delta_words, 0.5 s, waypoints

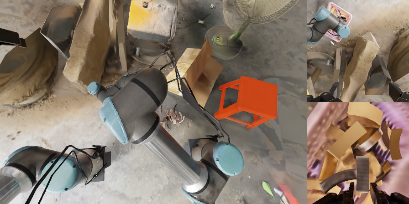R -189 989 266, 36 93 -9, 93 -35 14, 32. L -391 327 263, -3 87 50, -100 2 -8, 88. Camera 566, 4 96 29, 100 -4 0

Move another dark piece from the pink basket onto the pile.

R up 2 tipaway 0 close 32
